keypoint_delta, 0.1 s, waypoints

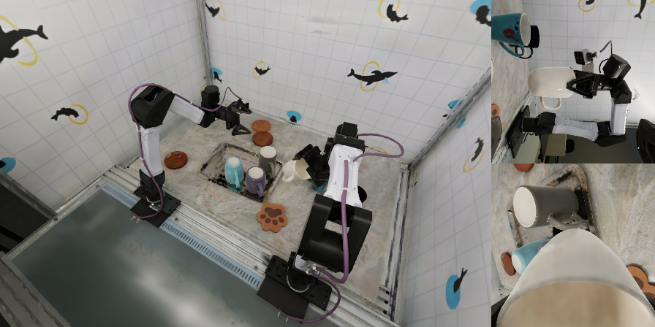R 194 576 500, -36 78 51, 56 61 -55, 81. L 11 547 715, 86 0 -50, 1 -100 1, 96. Camera 783, 0 74 67, 100 0 0

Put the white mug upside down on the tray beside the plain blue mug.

R499494538487421517437443571 L500501500500499501500499499
